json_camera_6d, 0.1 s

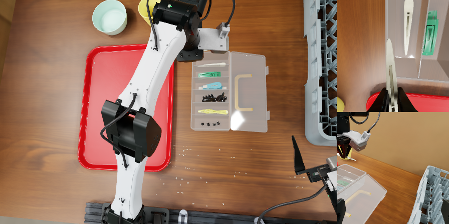R 320 47 617, -28 -92 26, 88 -36 -32, 94. L 71 -175 810, 23 7 97, 2 100 -8, 11. Camera 869, -18 -19 -96
{"right": {"position": [0.320, 0.047, 0.617], "rotation": [-0.390, -0.136, -0.911, 0.876, -0.360, -0.322], "gripper": 0.094}, "left": {"position": [0.071, -0.175, 0.810], "rotation": [0.974, -0.034, -0.224, 0.017, 0.997, -0.075], "gripper": 0.011}}

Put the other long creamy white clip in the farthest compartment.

{"right": {"position": [0.320, 0.047, 0.617], "rotation": [-0.390, -0.136, -0.911, 0.876, -0.359, -0.322], "gripper": 0.094}, "left": {"position": [0.092, -0.171, 0.809], "rotation": [0.973, -0.009, -0.229, -0.011, 0.996, -0.087], "gripper": 0.007}}
